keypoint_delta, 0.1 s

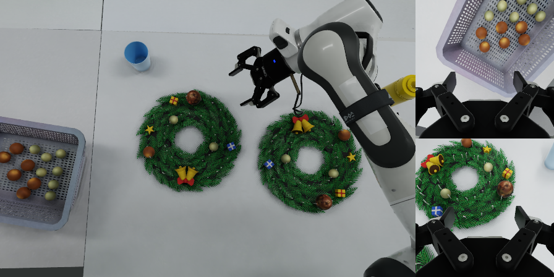R 86 699 238, -67 70 -23, -33 0 94, 87. L -605 606 62, -1 100 0, 40 0 -92, 88. Camera 867, 1 99 15, 100 -1 0

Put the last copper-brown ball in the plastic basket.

done
